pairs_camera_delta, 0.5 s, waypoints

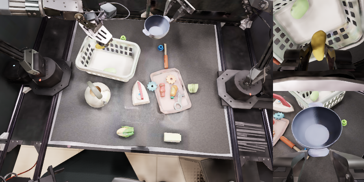R 152 -353 781, -58 61 54, -57 -78 27, 43. L -149 -215 722, 13 19 97, -76 -61 22, 23. Camera 772, 2 -34 -94

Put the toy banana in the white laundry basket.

R: position x=+0 y=+0 z=+0 rotation rx=-0.1 ry=+0.0 rz=+0.0 grip=-43 | L: position x=-11 y=+34 z=+73 rotation rx=-0.4 ry=+0.6 rz=+2.0 grip=-23
